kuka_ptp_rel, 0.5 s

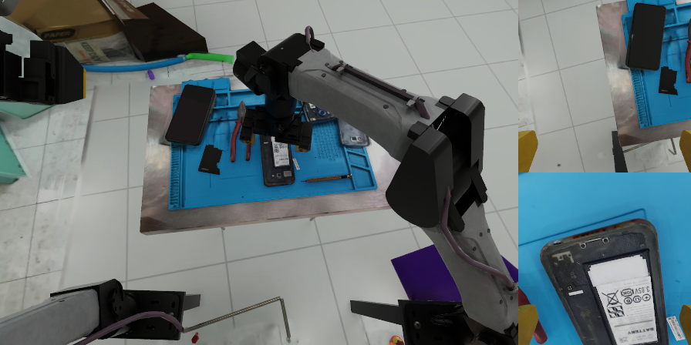R joints 44 147 134 -76 0 52, 359 36 30, 1 2 -100, -14 -99 -2, 94. L joints 12 78 98 -85 7 12, 274 349 307, 45 -2 -89, -3 -100 0, 94. Camera 51 62 566, 40 1 -92, 3 -100 0

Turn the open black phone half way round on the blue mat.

R: PTP_REL {A1 0.01, A2 1.46, A3 0.31, A4 0.15, A5 -0.18, A6 -0.11}
